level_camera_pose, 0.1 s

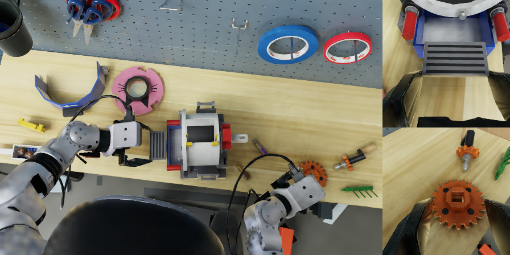R 256 762 58, 72 50 48, 55 1 -83, 51. L -98 762 139, 76 65 1, 2 -1 -100, 66. Camera 811, 0 97 23, 100 0 0
R564691265572550548555501417051 L476690285576565501502499400066

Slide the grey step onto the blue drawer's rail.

R564690265572550548555501417052 L477691285576565501502500400026
